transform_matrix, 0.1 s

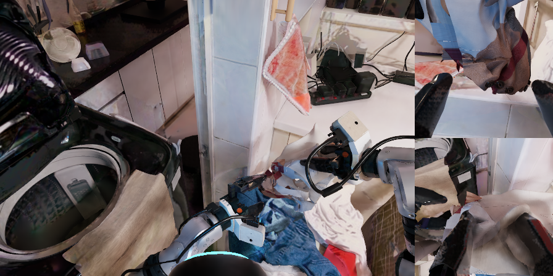R 350 -192 282, 63 56 -54, 65 -76 -2, 38. L 331 -87 184, 61 -79 -10, -20 -3 -98, 76. Camera -33 9 700, 73 3 -68, 1 -100 -4
right matrix: 0.416 0.655 0.631 0.350 0.341 -0.756 0.559 -0.192 0.843 -0.017 -0.538 0.282; gripper: 0.038
left matrix: -0.770 -0.201 0.605 0.331 -0.612 -0.034 -0.790 -0.087 0.180 -0.979 -0.096 0.184; gripper: 0.076

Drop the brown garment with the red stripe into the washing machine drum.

right gripper: 0.000
left matrix: -0.770 -0.197 0.606 0.338 -0.615 -0.022 -0.788 -0.095 0.169 -0.980 -0.104 0.182
